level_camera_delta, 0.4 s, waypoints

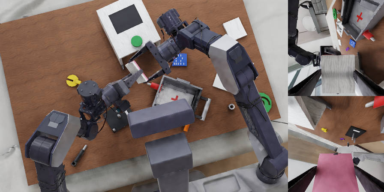R -16 1126 255, -81 25 -53, 58 30 -76, 76. L -29 1126 241, 71 25 65, -39 92 8, 66. Camera 1342, 0 99 15, 100 0 0

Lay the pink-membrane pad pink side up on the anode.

R501501500501500500460 L500500500500500500512
